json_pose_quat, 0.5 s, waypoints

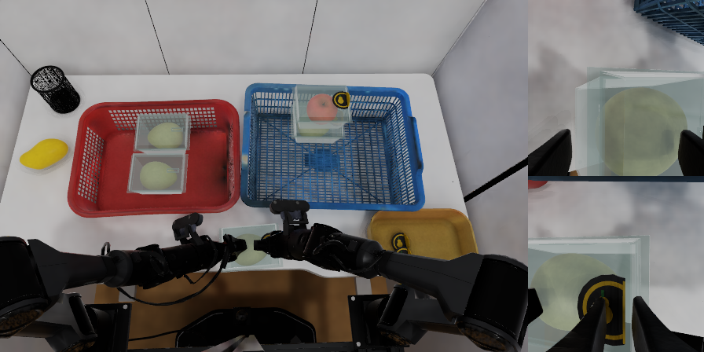R 158 -79 91, 25 31 -92, 7 -95 -30, 17. L 153 26 65, 29 -60 -74, 5 -77 64, 69. Camera -21 -21 902, 39 -4 -92, -3 -100 3
{"right": {"position": [0.158, -0.079, 0.091], "rotation": [0.155, -0.979, -0.013, -0.131], "gripper": 0.017}, "left": {"position": [0.153, 0.026, 0.065], "rotation": [0.334, 0.930, 0.076, 0.130], "gripper": 0.069}}

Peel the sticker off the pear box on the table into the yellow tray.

{"right": {"position": [0.159, -0.079, 0.095], "rotation": [0.157, -0.979, -0.008, -0.131], "gripper": 0.000}, "left": {"position": [0.152, 0.027, 0.061], "rotation": [0.328, 0.933, 0.075, 0.128]}}
